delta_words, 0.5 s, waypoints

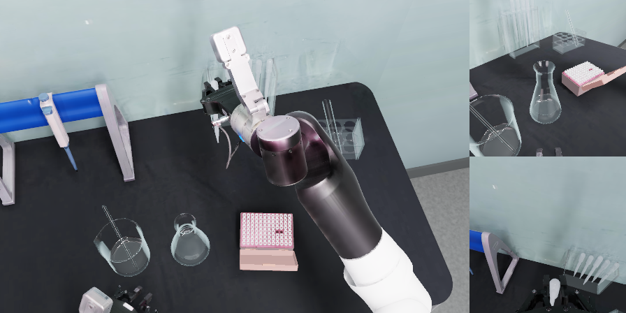R -35 733 545, -40 47 79, 89 -1 45, 13. L -180 996 242, 46 48 74, 85 1 -53, 17. Camera 1103, 0 88 48, 100 0 0

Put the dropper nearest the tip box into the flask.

R left 58 near 154 ccw 12 close 7 L right 0
